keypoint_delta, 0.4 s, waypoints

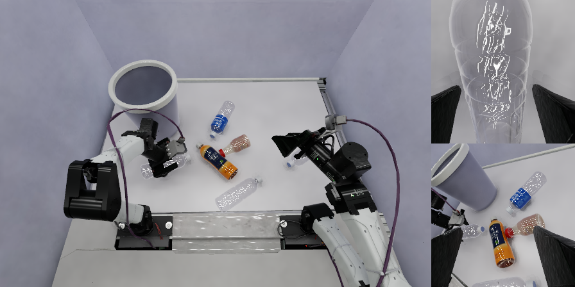R 219 564 345, -54 5 84, 73 53 44, 86. L -223 815 350, 32 94 11, 35 -1 -94, 86. Camera 851, 0 87 49, 100 0 0

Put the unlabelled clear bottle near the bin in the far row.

R500500500 L500500500486501538514499462
